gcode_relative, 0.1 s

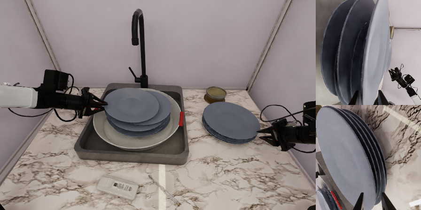R 327 -420 78, 60 34 -72, -65 -32 -69, 23. L 413 219 141, 39 -79 -47, 19 -43 88, 24. Camera -79 1 563, 77 -1 -64, 0 -100 2

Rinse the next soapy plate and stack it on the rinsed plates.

T1 G91 G1 X-1.7 Y-0.5 Z-0.2 A0.1 B0.1 C0.1 S23.6
T2 G91 G1 X0.0 Y0.0 Z0.0 A0.0 B0.0 C0.0 S24.2
